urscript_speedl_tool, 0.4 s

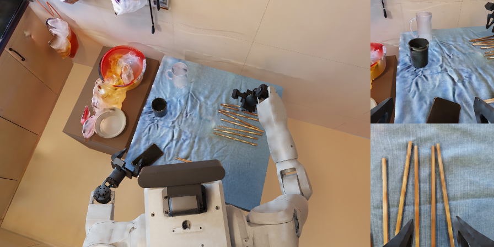R 285 1255 521, -33 94 9, 28 1 96, 46. L -250 1134 231, 48 28 83, 86 0 -50, 88. Camera 1330, -1 95 32, 100 1 0

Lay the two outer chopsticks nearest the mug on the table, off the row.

speedl(in_tool([-0.019, 0.016, 0.022, 0.00, 0.00, 0.01]), a=5) # right
rq_move(123) # right
speedl(in_tool([0.000, 0.000, 0.000, 0.00, 0.00, 0.00]), a=5) # left
rq_move(0) # left
